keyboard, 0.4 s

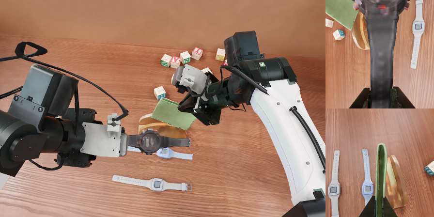R 61 567 333, -66 73 17, 25 0 97, 5. L -111 528 231, 41 85 33, -6 38 -92, 17. Camera 805, 2 87 50, 100 -2 0

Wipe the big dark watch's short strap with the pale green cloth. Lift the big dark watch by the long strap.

R> a18 f11 w13 i2 q5 l4 x5 L> x17
